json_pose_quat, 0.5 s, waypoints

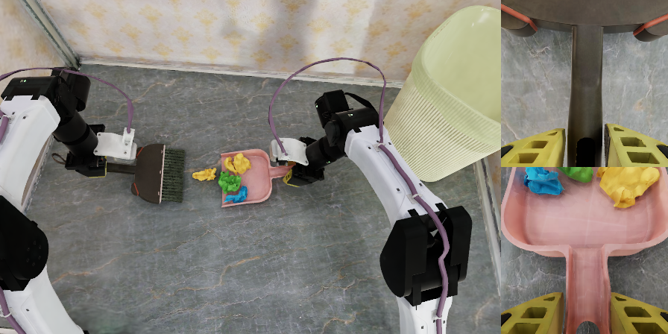R 436 -60 41, -11 56 -82, 99 14 -3, 25. L 396 366 79, -8 1 -100, -98 -18 8, 23. Camera 142 -1 757, 39 4 -92, 9 -100 0
{"right": {"position": [0.436, -0.060, 0.041], "rotation": [0.235, -0.630, -0.717, -0.183], "gripper": 0.025}, "left": {"position": [0.396, 0.366, 0.079], "rotation": [0.023, 0.766, -0.641, -0.036], "gripper": 0.023}}

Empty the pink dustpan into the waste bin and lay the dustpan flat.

{"right": {"position": [0.436, -0.059, 0.037], "rotation": [0.235, -0.630, -0.718, -0.177], "gripper": 0.000}, "left": {"position": [0.392, 0.285, 0.082], "rotation": [0.022, 0.763, -0.645, -0.037], "gripper": 0.000}}
